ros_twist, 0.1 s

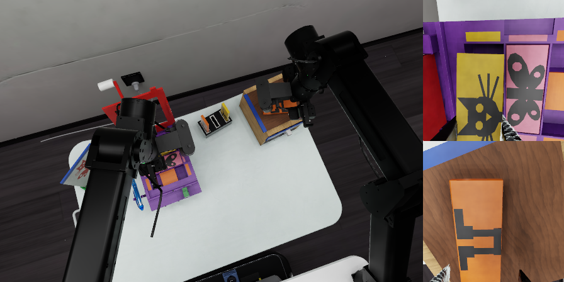R 473 -292 150, 2 1 -100, 97 -25 2, 53. L 472 82 161, 18 -6 -98, -98 5 -19, 34. Camera 303 -3 807, 21 -9 -97, -34 -94 1

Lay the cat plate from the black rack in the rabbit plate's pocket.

right_twist: {linear: {x: -0.001, y: 0.013, z: -0.002}, angular: {x: 0.08, y: 0.01, z: -0.01}}
right_gripper: {position: 0.053}
left_twist: {linear: {x: -0.003, y: 0.000, z: -0.001}, angular: {x: 0.00, y: 0.00, z: 0.00}}
left_gripper: {position: 0.022}
